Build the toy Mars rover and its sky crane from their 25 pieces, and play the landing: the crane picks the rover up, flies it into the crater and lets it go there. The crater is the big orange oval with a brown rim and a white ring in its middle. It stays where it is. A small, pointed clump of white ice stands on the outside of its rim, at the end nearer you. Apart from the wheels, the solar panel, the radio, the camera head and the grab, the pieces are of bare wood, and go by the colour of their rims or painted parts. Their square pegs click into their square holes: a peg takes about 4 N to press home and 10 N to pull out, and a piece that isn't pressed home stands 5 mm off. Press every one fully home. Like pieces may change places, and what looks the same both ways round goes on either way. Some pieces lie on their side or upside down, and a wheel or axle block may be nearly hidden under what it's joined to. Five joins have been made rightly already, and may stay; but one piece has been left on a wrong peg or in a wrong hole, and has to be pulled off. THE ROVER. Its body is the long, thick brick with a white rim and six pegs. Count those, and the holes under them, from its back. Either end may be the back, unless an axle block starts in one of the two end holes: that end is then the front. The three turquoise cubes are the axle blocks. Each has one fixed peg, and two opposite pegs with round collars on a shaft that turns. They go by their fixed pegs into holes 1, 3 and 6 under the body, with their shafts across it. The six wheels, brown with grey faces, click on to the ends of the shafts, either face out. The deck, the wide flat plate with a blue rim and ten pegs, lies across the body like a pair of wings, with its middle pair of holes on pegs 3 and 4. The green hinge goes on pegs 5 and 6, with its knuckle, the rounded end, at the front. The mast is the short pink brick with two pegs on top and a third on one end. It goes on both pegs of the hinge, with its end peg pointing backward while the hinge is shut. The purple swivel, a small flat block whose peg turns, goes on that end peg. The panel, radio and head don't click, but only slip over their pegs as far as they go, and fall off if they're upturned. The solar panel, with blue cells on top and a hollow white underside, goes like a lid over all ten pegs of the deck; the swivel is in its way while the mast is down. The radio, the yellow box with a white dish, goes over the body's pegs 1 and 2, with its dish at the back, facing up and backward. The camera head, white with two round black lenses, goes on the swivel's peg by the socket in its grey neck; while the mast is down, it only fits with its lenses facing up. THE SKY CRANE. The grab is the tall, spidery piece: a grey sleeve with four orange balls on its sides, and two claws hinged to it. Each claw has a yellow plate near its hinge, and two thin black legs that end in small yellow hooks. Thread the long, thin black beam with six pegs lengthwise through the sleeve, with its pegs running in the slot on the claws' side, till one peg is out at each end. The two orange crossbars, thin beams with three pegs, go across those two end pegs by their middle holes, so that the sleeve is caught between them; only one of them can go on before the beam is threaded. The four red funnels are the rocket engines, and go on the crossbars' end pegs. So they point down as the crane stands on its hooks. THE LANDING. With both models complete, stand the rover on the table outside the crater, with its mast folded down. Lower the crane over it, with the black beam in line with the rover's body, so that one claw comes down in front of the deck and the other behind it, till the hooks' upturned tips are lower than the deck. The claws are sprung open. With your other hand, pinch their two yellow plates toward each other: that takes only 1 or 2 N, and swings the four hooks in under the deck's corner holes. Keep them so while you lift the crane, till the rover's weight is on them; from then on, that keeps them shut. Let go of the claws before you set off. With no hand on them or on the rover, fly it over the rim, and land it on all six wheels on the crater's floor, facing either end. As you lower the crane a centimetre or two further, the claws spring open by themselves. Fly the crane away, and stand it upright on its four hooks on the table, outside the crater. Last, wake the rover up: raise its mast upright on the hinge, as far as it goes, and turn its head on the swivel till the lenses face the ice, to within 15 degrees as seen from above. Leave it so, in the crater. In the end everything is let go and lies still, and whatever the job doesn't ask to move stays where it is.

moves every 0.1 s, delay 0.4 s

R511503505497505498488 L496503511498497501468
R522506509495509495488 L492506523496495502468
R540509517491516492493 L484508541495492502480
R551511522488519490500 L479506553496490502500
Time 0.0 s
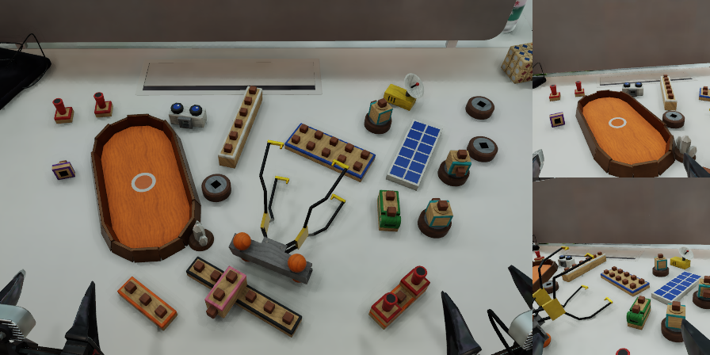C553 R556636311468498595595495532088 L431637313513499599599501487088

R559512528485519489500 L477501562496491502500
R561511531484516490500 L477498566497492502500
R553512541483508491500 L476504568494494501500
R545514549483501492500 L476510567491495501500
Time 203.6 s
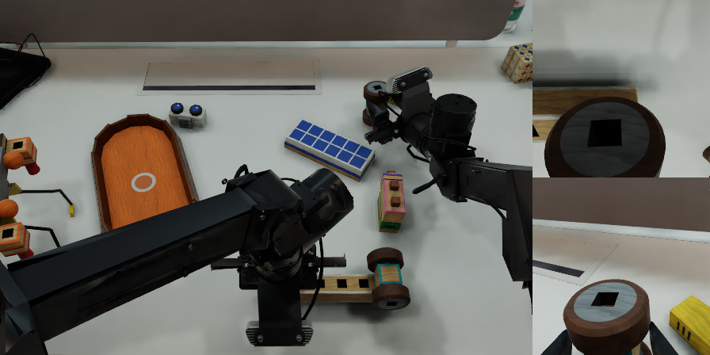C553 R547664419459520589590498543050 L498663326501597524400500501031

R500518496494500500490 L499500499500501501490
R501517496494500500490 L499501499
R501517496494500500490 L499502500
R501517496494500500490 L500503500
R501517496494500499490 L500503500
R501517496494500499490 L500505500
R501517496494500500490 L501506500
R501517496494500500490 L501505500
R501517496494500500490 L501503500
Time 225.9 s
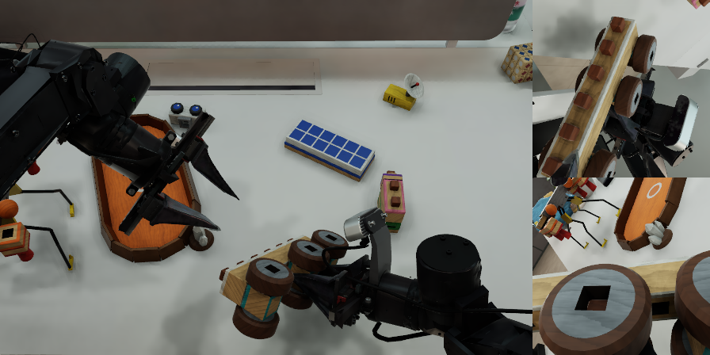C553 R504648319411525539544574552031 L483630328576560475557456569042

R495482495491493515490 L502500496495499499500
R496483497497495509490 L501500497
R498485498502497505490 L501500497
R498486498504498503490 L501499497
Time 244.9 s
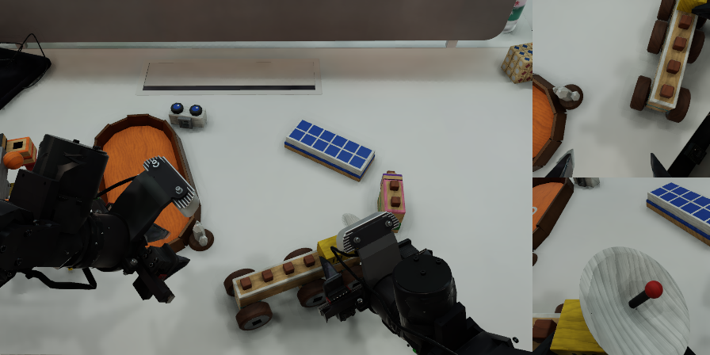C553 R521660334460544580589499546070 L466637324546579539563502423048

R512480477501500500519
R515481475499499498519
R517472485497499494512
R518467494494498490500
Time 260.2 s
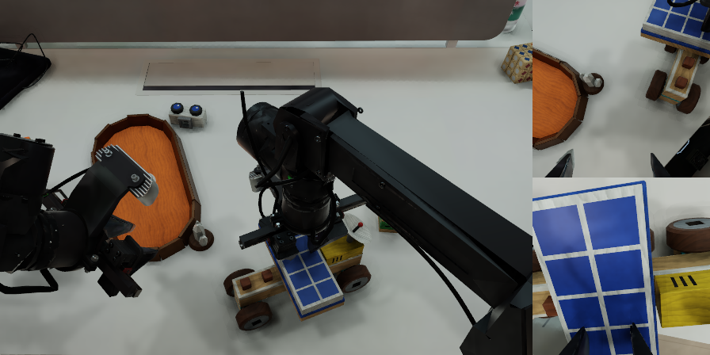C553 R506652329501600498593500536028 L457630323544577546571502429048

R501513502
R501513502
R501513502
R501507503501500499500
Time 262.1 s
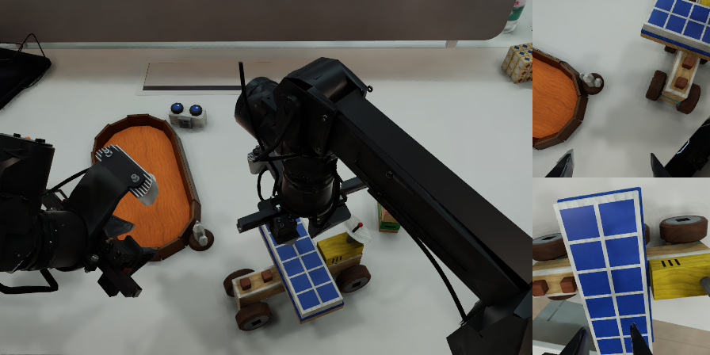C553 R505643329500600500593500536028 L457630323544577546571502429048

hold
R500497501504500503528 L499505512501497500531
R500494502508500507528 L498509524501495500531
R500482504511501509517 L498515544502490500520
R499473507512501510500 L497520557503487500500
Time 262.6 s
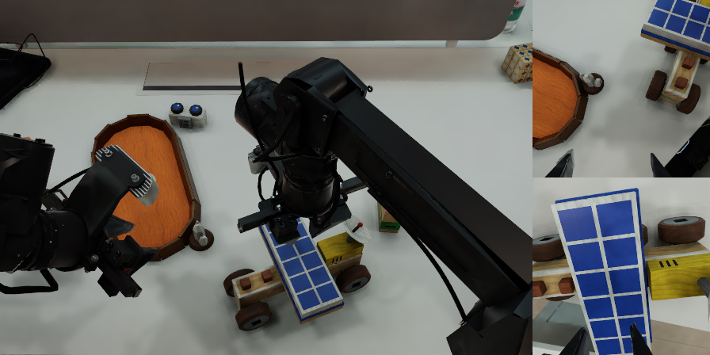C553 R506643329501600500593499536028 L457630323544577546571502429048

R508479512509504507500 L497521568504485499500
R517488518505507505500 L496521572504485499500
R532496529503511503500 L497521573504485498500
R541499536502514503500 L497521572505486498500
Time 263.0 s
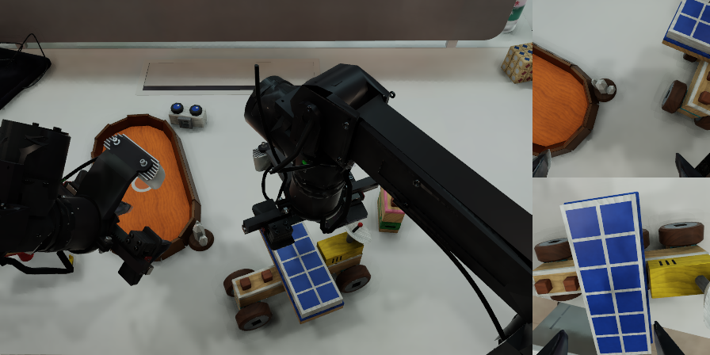C553 R506639329494599508593503536055 L457636333540578548576502435079

R548499542503516504500 L496521571505486498500
R549498544504516504500 L496521572505486498500
R548499544504515504500 L496521571505486498500
R547500542503514504500 L496521570505486498500
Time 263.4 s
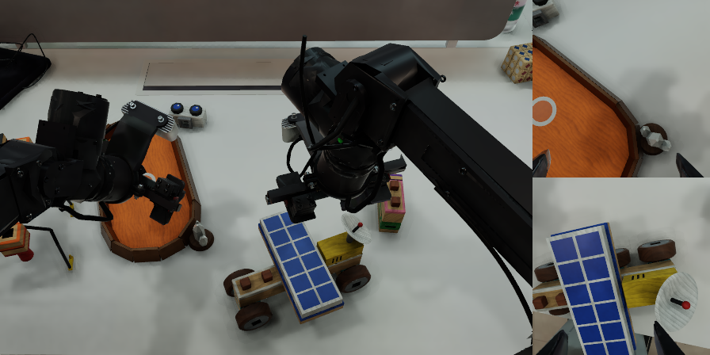C553 R515635337490598515596506526055 L455646358531577556586502449079

R538507534501511503500 L496519564504487498500
R529513526498508501500 L495517558504488498500
R516526516494504500500 L495513547503490498500
R510535510490502500500 L496512539502492498500
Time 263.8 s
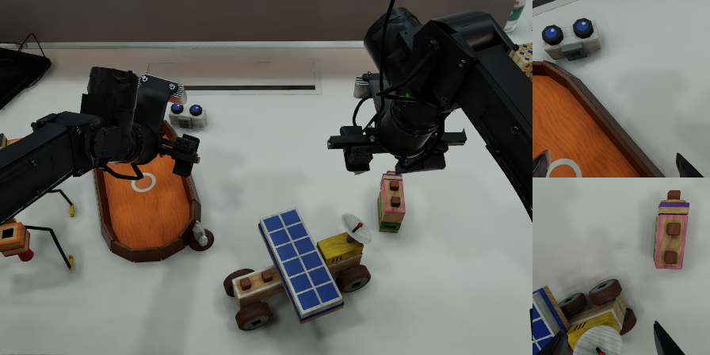C553 R536635356491597522600509502055 L454657388522573564594502466079

R504544504487501499500 L496508527501494499500
R501549501486500498500 L496506518501495500500
R499543499487499498500 L497502509500497500500
R499536499489499499500 L497499504
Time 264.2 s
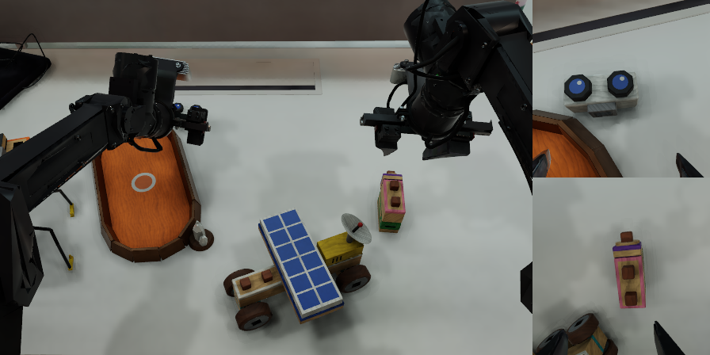C553 R545642363493598518599508493055 L453663406517570569597501476079

R499524499492499500500 L498498501
R499518499495500500500 L499498500
R499509499 L499498500
R499503500 L499498501
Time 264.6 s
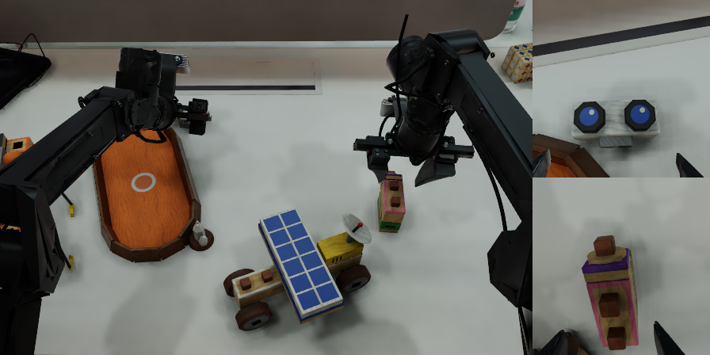C553 R546659363497600500600503491055 L452666412514570570598500481079

hold
R498501500
hold
hold
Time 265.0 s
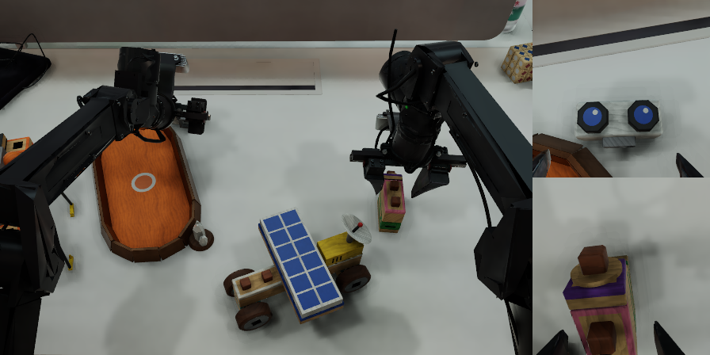C553 R546665363498600494600501491055 L451666412514570570598500481079

hold
hold
hold
hold
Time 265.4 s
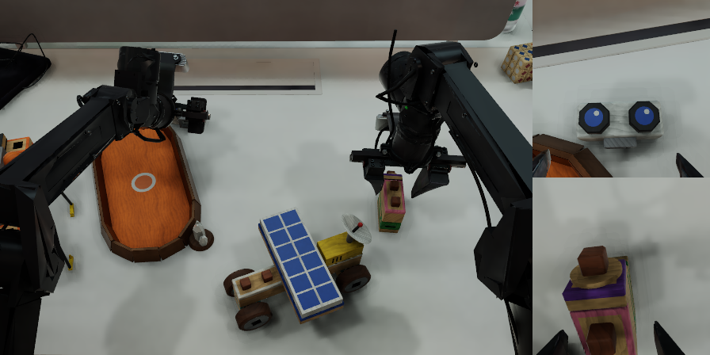C553 R546665363498600494600502491055 L451666413513570570598500481079

hold
R500510499498500500500 L502506504
R499521498497500499500 L504511509
R499528497496500499500 L506515511
R499529497496500499500 L507516510
R500522499497500499500 L506513509
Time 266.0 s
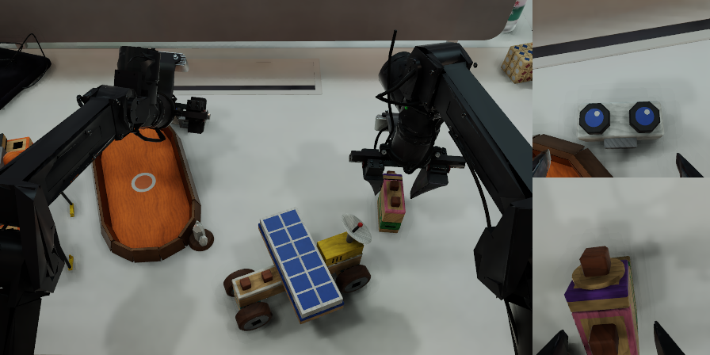C553 R545665363497600494600502491055 L451666413513570570598500481079

R501516500497500499500 L504511509
R501508500 L503510508
R500503499 L502510506
R500499499500500500464 L502509504
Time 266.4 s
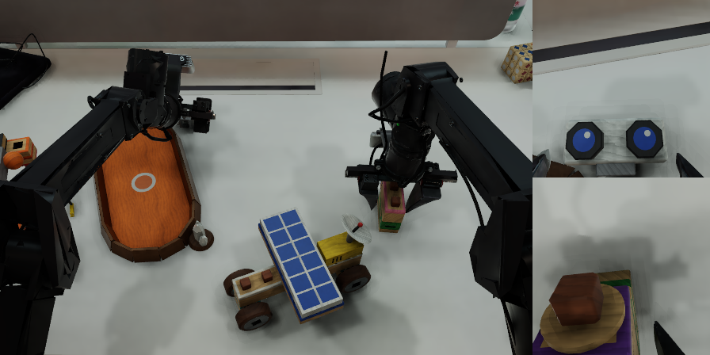C553 R545674362498599489600501491055 L453670417513570570598500481079

R500499499500500500464 L502507504
R501499500500500500476 L502504502
R500500499500500500488 L501503500
R500499500500500500488 L501501499499500500478
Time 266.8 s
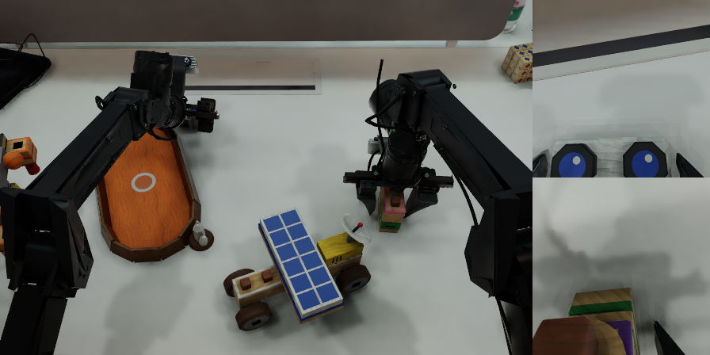C553 R545678362499599487600500491049 L454674420513570570598500481079

R500499500500500500488 L501501500500500500478
L501502499500500500487
L501502500500500500489
L501502499499500500489
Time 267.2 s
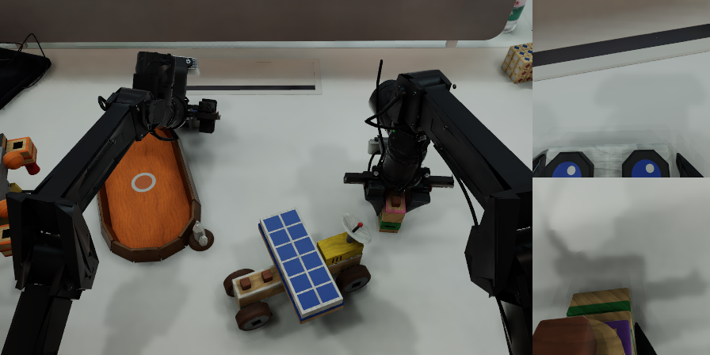C553 R545678362499599487600499491031 L454675421513570570598500482075

L501501499499500500489
hold
hold
hold
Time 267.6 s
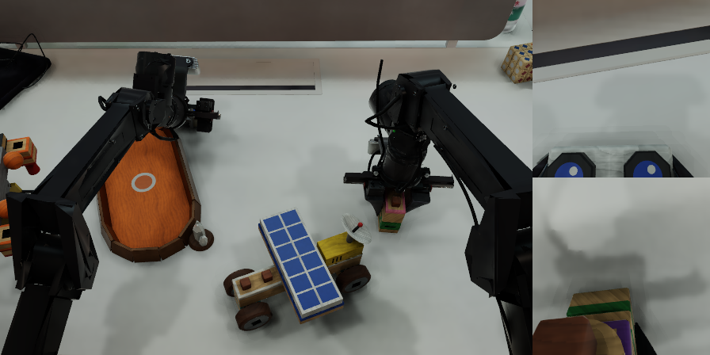C553 R545678361499599487600500491031 L454675421513570570598500482070

hold
R500489500502500500490 L501493498500501500490
R500478500504500501490 L502484497
R495465502508502502490 L502471497502502499490
R489458503511503503490 L501458500505501499490
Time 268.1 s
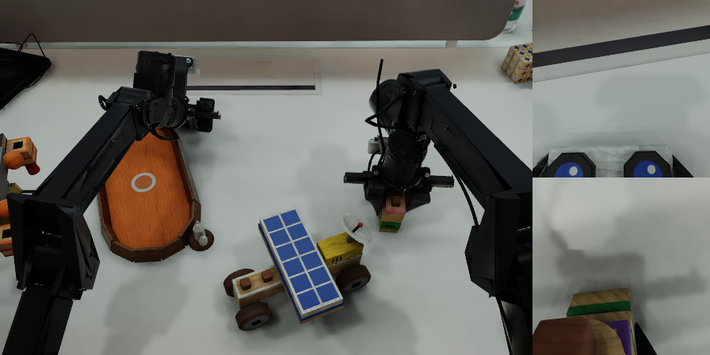C553 R545677361499599487600500491031 L454675421513570570598500482070

R475457506515507505490 L500453504508501499490
R464456509518510507490 L499457504508500499490
R455451513521513511490 L498468503506500499490
R453448515522514513490 L498474503505500500490
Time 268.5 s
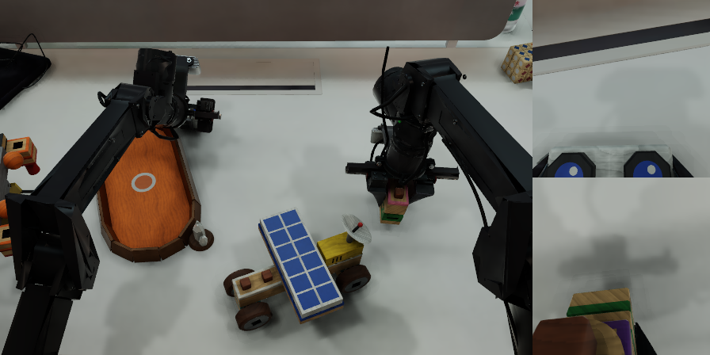C553 R544667362497600495599502490031 L455670420514571569598499481070

R456452513518515514490 L498482503504500500490
R458458509514516515490 L499485503503500500490
R458470498506519515490 L499488502
R456477489501521516490 L499490503
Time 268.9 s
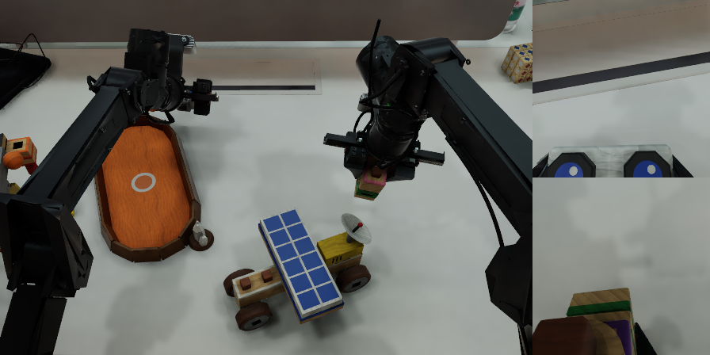C553 R531652364489598515597514481031 L455661420514567573598500481070

R451487478493526516490 L499493502
R447494471487529516490 L499491503503500500490
R454501462483530512490 L499494502
R462509457480529508490 L499493502
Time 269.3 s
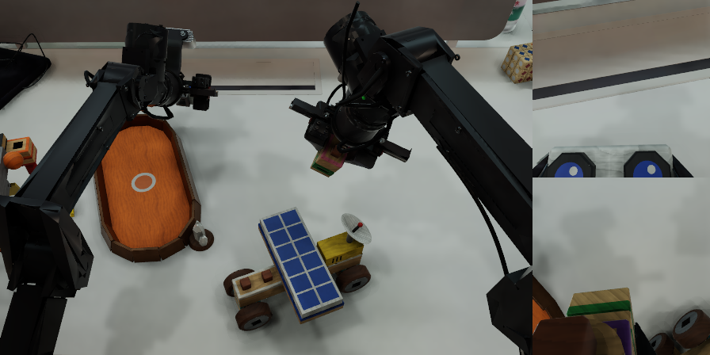C553 R515640364478593530588532464031 L455659420514567573598500481070

R477513451479526502490 L499492502
R485516447479524499490 L499494501
R492517448481520495490
R493512453484518495490
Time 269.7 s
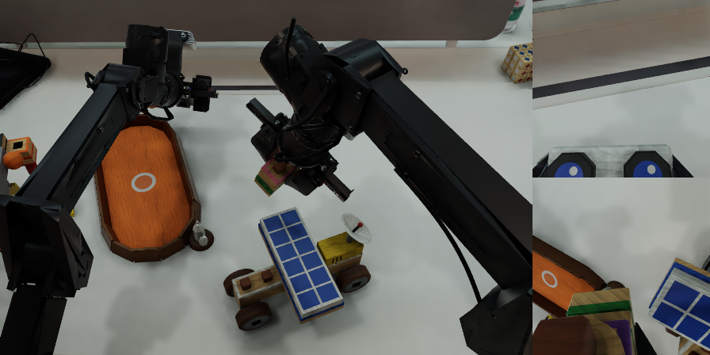C553 R497638351473594523566535433031 L455659421515566573598500481070

R496512467488513494490
R499515478491509494490
R500517490494505494490
R501518497495503495490
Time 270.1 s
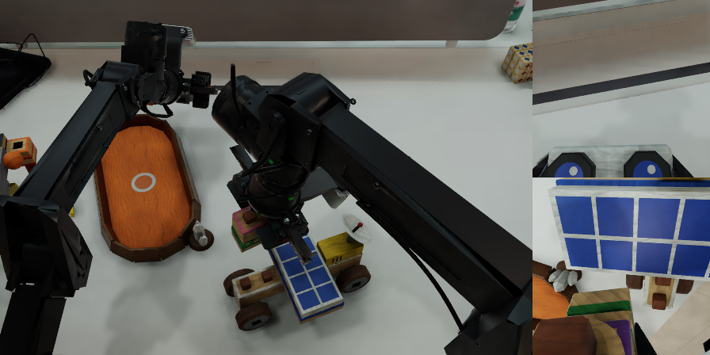C553 R490644329482598503544511411031 L455657421515565574598500480070

R501511500497501497490
R500504501
hold
hold
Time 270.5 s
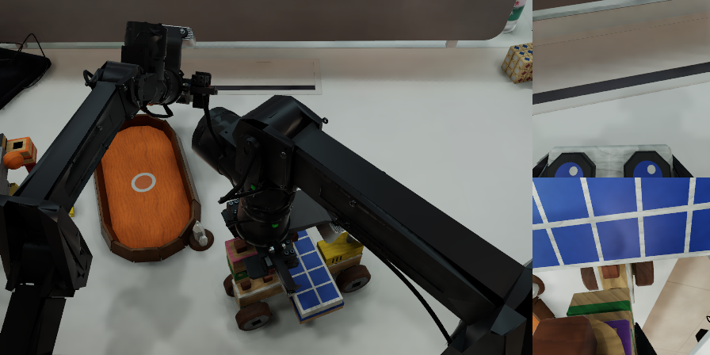C553 R490649323488599495537500407031 L455657421515565574598500480070

R501502501
hold
hold
R501501501
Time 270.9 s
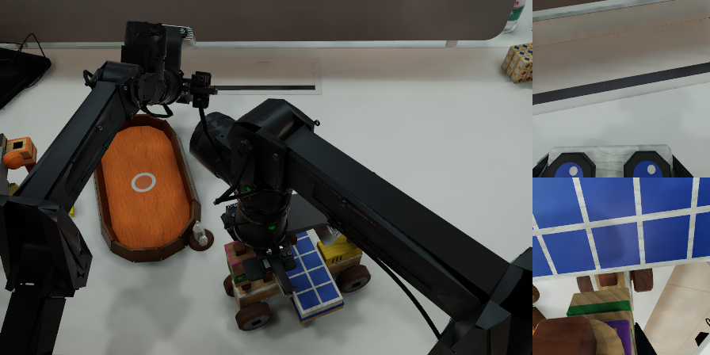C553 R490650323490599494537498407031 L455657421515565575598500480070

R502500502501499500490
R502501501
R501501501
R500502502
R500503502
R500505502
R500505502
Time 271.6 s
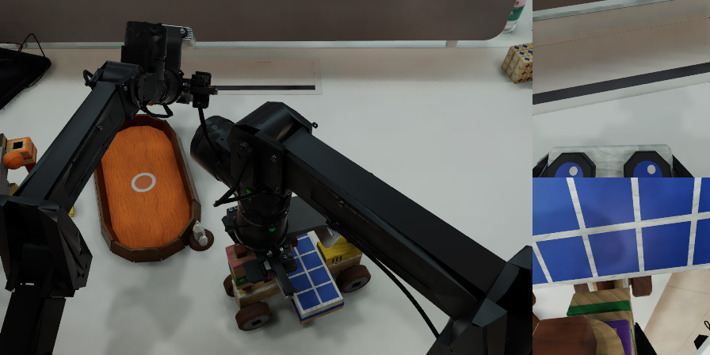C553 R490652323491599493537497407031 L455657421515565575598500480070

R500504503
R500503503
R500501502
R500499502
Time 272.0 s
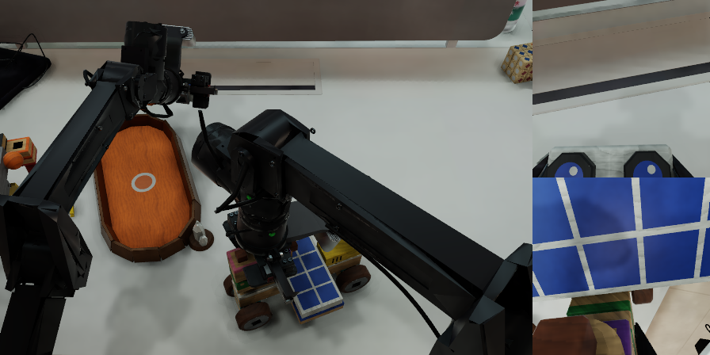C553 R490655323491599493537497407031 L455657421515565575598500480070

R500499502
hold
R500500502
R501501501
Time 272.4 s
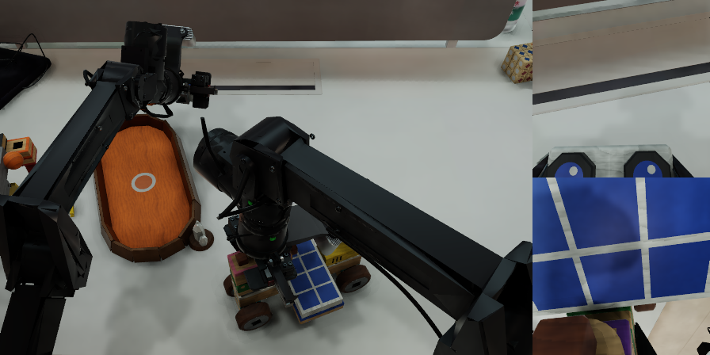C553 R490657323491599493538497407031 L455657421515565575598500480070

R501502501
R501503501
hold
hold
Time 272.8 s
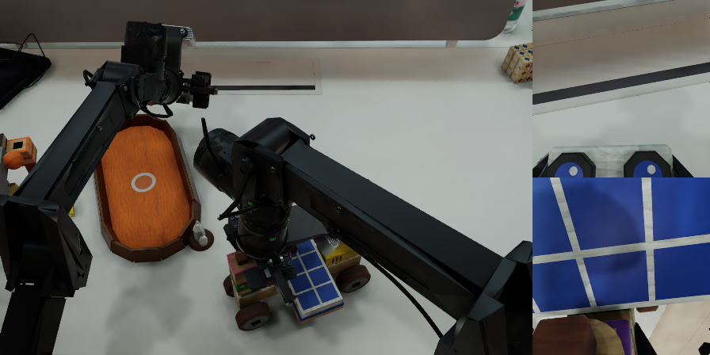C553 R490657323490599494537498407031 L455657421515565575598500480070

hold
hold
R503506500500500498490
R505513500500501496490
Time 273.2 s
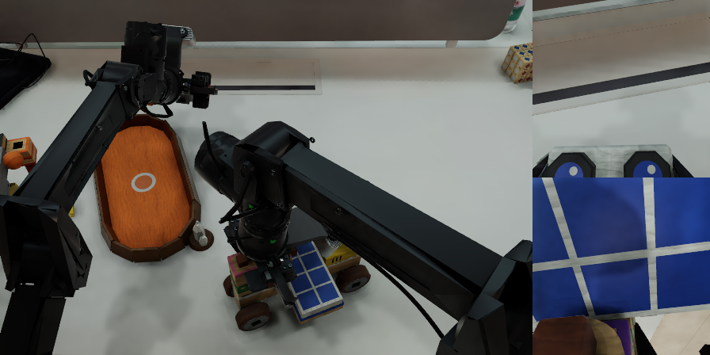C553 R490658323490599494537498407031 L455657421515565575598500480070

R507517500500501494490
R509519500499501493490
R509517501499501493490
R508514500499501494490
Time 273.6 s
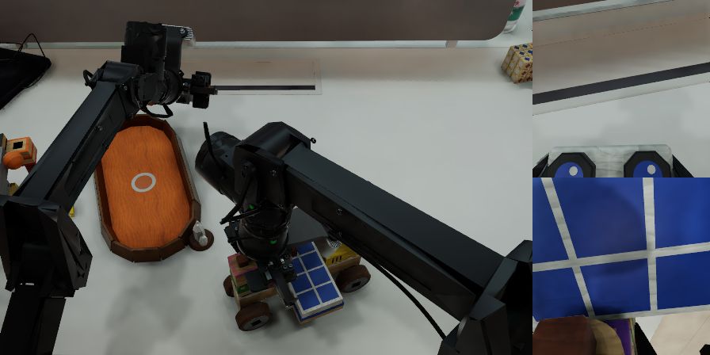C553 R490658323490599494537499407031 L455657421515565575598500480070

R508514500499501494490
R508514500499501494490
R504507500500500497490
R500500500500500500490
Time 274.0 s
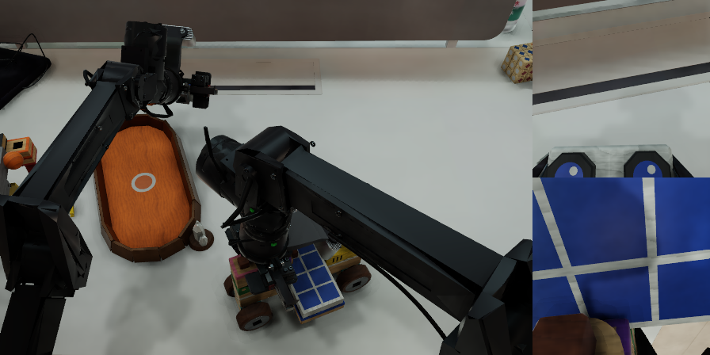C553 R491659323490599495537499407031 L455657421515565575598500480070

R499500500
R498500500500500501490
hold
hold
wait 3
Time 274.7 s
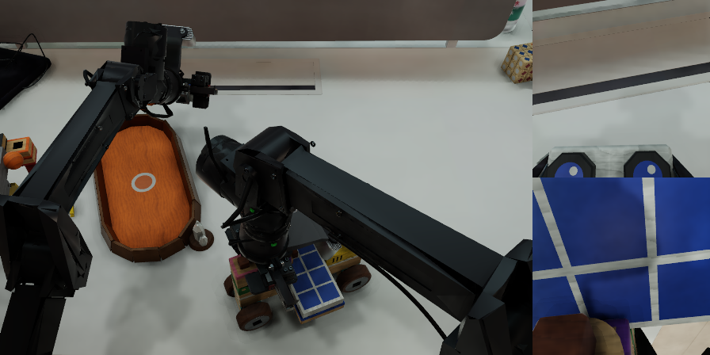C553 R491659323490599495537499407031 L455657421515565575598500480070

hold
R499500501501500500524
R499499501501501500524
R499499501501501500517
hold
R503489501
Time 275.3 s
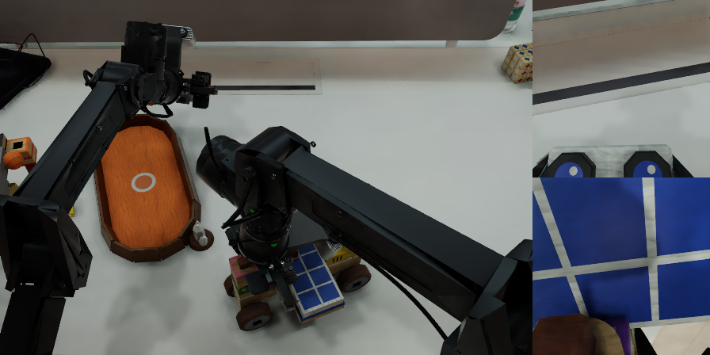C553 R490659323490599495537499407037 L455657421515565575598500480070

R504478501500500499500
R507459500503498501534 L505492493500502500490
R511448498505497502534 L510485486499504500490
R512446495511495505521 L518467475499508500490
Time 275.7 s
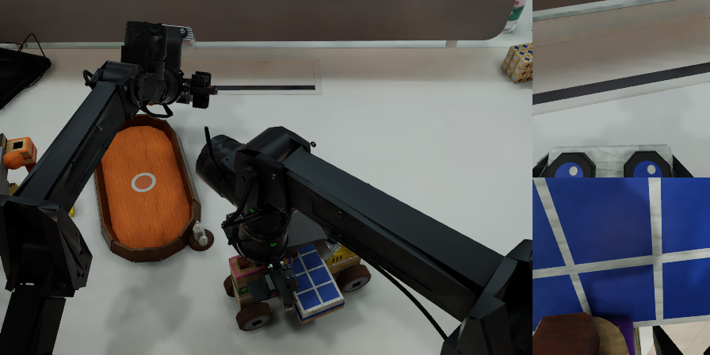C553 R490659324489599496537500407054 L455657421515565575598500480070

R510447494516493508500 L527456466499511500490
R509460494521487506500 L531452457498513501490
R506472494525482504500 L531453454497514501490
R509483493531475499500 L531463451496515502490
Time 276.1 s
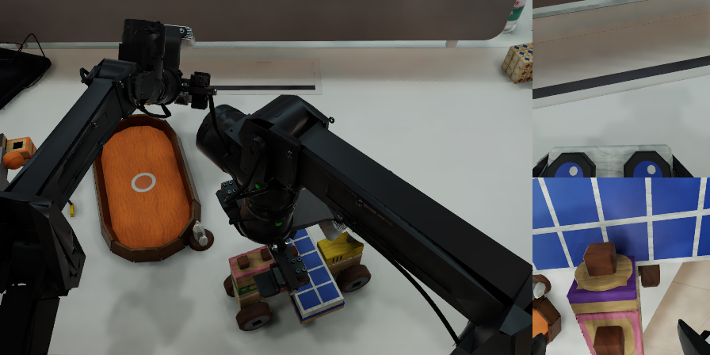C553 R491645324485599500539506408085 L456654418516566573598501479070

R510488493536471496500 L531472449495515502490
R511490494539470492500 L536486444495517502490
R510491494541471490500 L539497441496519502490
R511492494542473487500 L542502438497521502490
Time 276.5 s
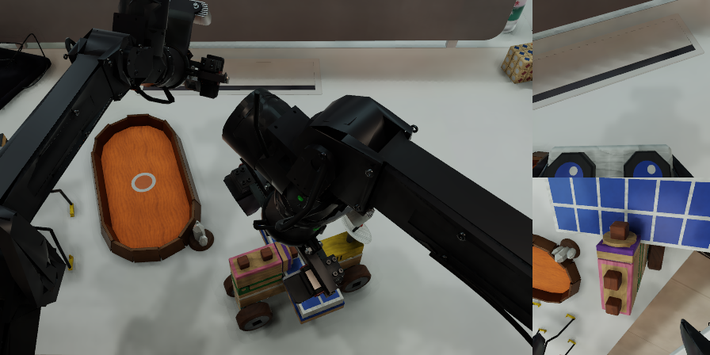C553 R496631320475593525555535424087 L468631401528566570593501462070

R512491494542475486500 L542502439498522501490
R513490493543478484500 L542502438498522500490
R514489491544481483500 L542504438498523500490
R515488489543486482500 L542510438498523500490
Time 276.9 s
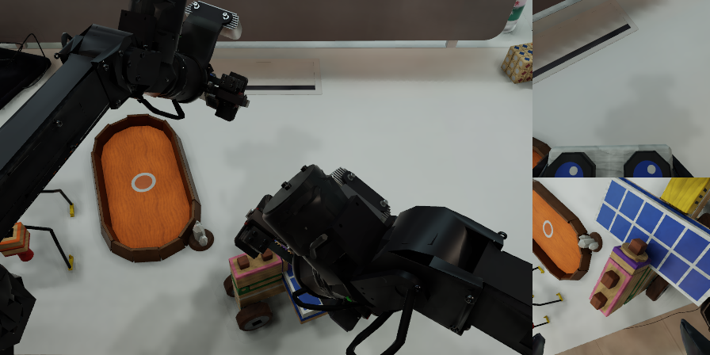C553 R501630315469580551578552466087 L479627383538570560584502445070

R516488489543489481500 L542514438498523500490
R515493490537494483500 L539517442498522500490
R514498491531498486500 L537517446498522500490
R511513492522500490500 L527519459499517500490
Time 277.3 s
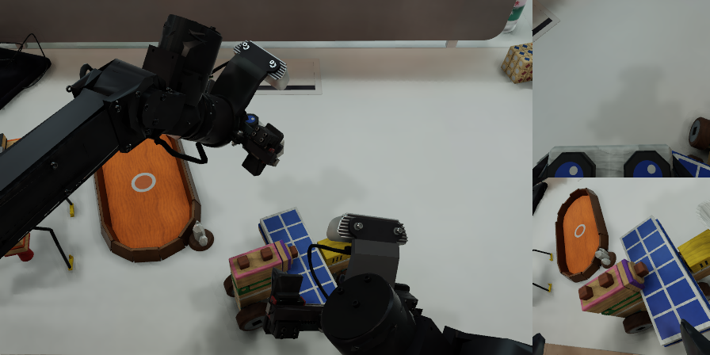C553 R508630309462549579591536521087 L497628356554572544563501422070

R509526493517501493500 L520521469499513500490
R505536495510501496500 L510527483499507500490
R503539497507501500500 L504532492499504499490
R501533498505501503500 L502529497
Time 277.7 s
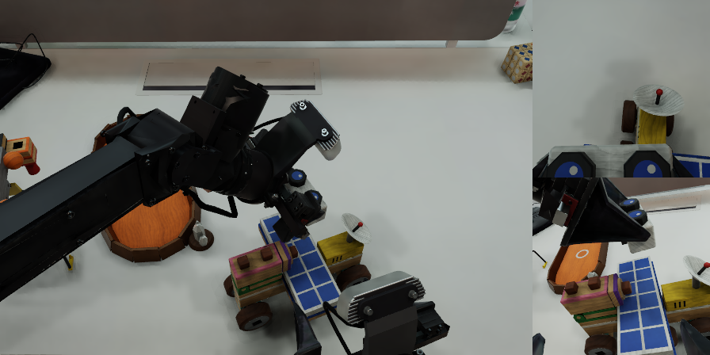C553 R513633305463525589593510536087 L509633339562573530544500410070

R501526499504501504500 L502522499
R500514500503501505500 L503512500
R500510499502500504500 L502507498
R499503500502500503500 L502505498
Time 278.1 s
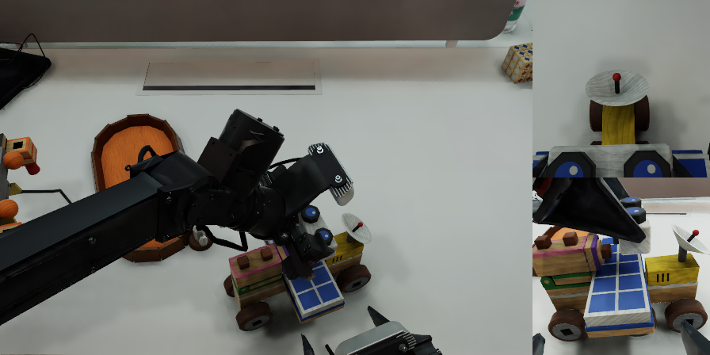C553 R516650303465518592593497536087 L511643332563573525536500407070

L502506497
R499496500 L502505497
R499498500 L502505497
L501505498
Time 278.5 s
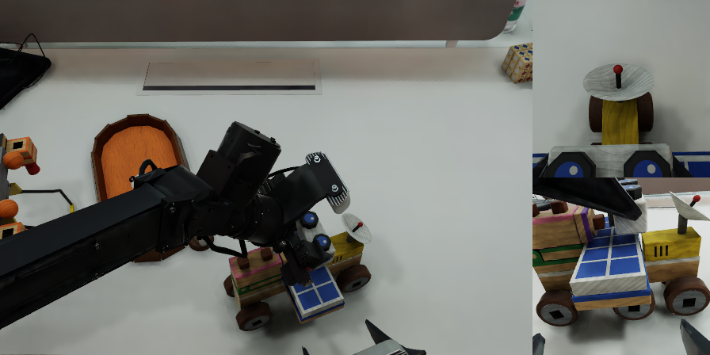C553 R516658303465515592593498536087 L511646333564572525536501407070

L501504498
L500502499
hold
hold
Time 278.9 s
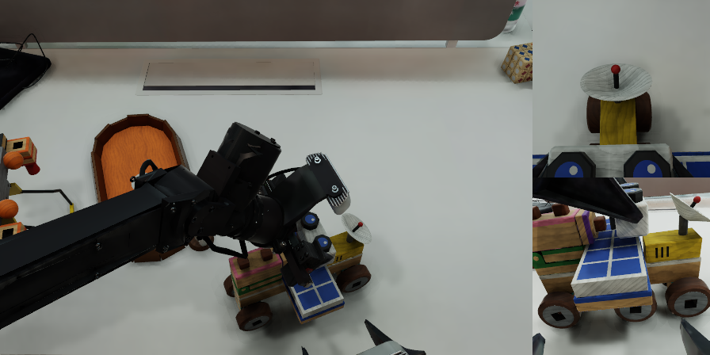C553 R516657303464514592593499536087 L512647333565572524535499406070

hold
R496501510
R493502520
R490502524
R489502524
R491502518
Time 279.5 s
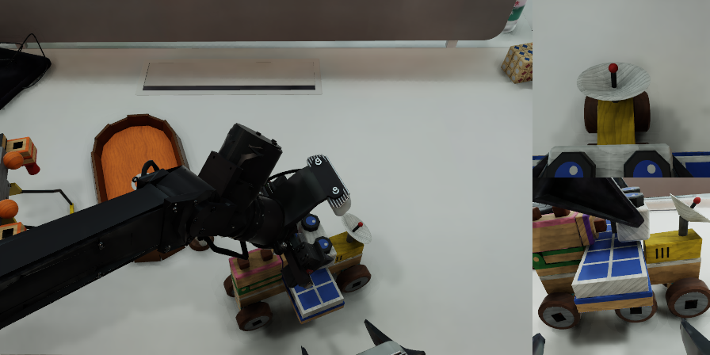C553 R515657304465514593593499535087 L512647332565572524535499406070

R493502513
R495501507
R497500503
R499500500500499501464
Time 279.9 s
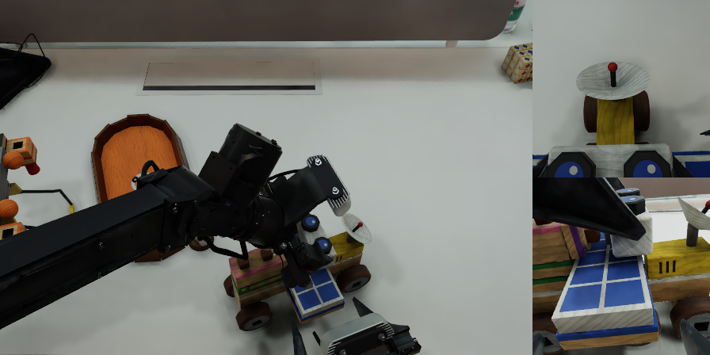C553 R513658312466514593594499535087 L512647332565572523535499406070

R499500500500499501464
R500500500500499501476
R500500500500499500488
R499500500500499500488
